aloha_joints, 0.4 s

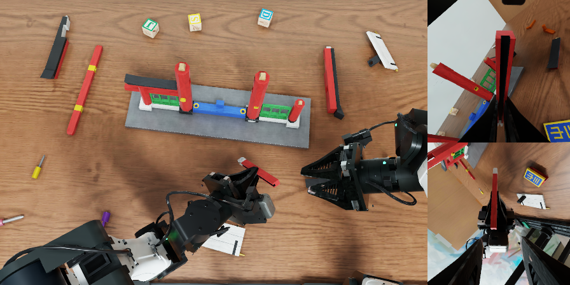R joints -11 79 55 -80 -58 18, 207 -145 193, 5 85 -53, -58 -41 -71, 45. L joints -59 92 16 63 -13 40, 237 -50 127, 70 -68 -21, -61 -42 -67, 9. Camera 31 37 885, 33 -1 -94, 1 -100 1
[-1.025, 1.601, 0.287, 1.100, -0.218, 0.702, 0.10, -0.194, 1.373, 0.965, -1.388, -1.018, 0.310, 0.49]

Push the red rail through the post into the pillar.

[-1.026, 1.641, 0.319, 1.129, -0.169, 0.761, 0.00, -0.145, 1.352, 0.929, -1.324, -1.058, 0.405, 0.50]
